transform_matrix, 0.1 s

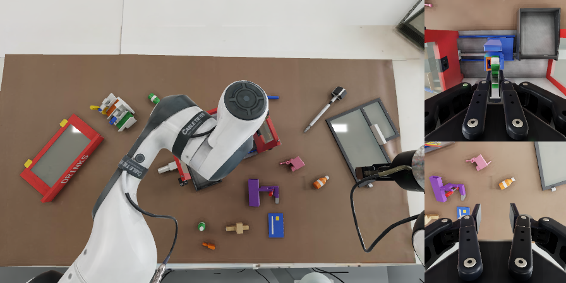R 457 -361 340, -1 -1 -100, 6 -100 0, 40. L 559 -49 198, -3 -2 -100, -33 94 -1, 12. Camera 451 20 890, 14 -2 -99, 0 -100 2
right matrix: 0.998 0.061 -0.008 0.457 0.061 -0.998 -0.005 -0.361 -0.008 0.005 -1.000 0.340; gripper: 0.040
left matrix: -0.942 -0.333 -0.026 0.559 -0.333 0.943 -0.023 -0.049 0.032 -0.013 -0.999 0.198; gripper: 0.012

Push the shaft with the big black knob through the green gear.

right matrix: 0.998 0.065 -0.007 0.456 0.065 -0.998 -0.004 -0.361 -0.008 0.003 -1.000 0.340
left matrix: -0.944 -0.327 -0.032 0.558 -0.327 0.945 -0.009 -0.046 0.033 0.002 -0.999 0.188; gripper: 0.000
